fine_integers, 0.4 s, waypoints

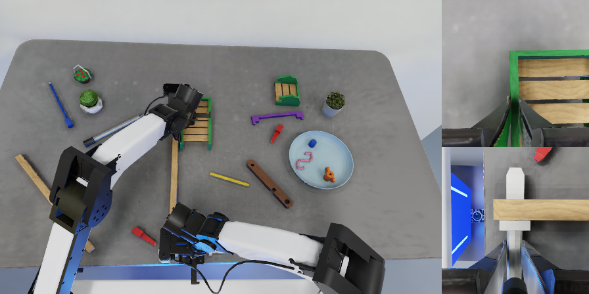R 151 22 15, -1 25 -97, 100 3 0, 13. L 541 52 63, 65 0 -76, 2 -100 1, 8. Camera 3 -1 842, 48 -7 -88, -1 -100 8
15088,2161,1528,-20547,-21138,-2554,1276,54108,5243,6306,29399,310,10829,782

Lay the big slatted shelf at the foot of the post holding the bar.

15136,2162,1531,-20472,-21216,-2580,4282,54303,5679,5795,29428,432,10952,0
